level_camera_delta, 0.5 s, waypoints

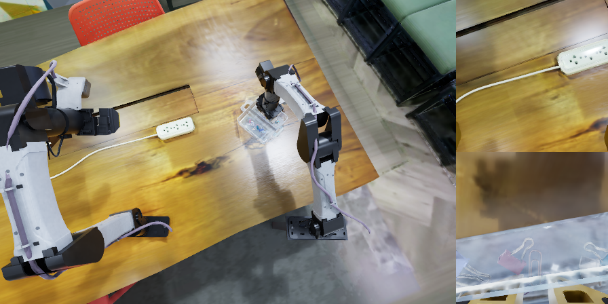R 154 837 419, 2 100 -4, 62 -4 -79, 14. L -355 542 260, 1 88 47, 100 -1 0, 94. Camera 855, 0 95 30, 100 0 0

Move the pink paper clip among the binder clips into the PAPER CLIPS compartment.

R500516496497499498494 L500500500
